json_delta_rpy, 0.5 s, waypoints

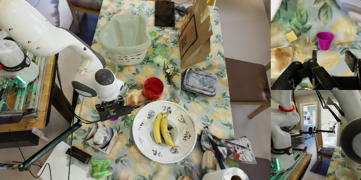R 473 -254 105, -1 0 -100, -97 -23 1, 56. Camera 558 -634 1072, 4 45 -89, 100 -7 1

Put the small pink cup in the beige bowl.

{"arm": {"position": {"x": 1.1, "y": -0.2, "z": -87.5}, "rotation": {"roll": -0.1, "pitch": -0.3, "yaw": -0.3}, "grip": 0.64}}
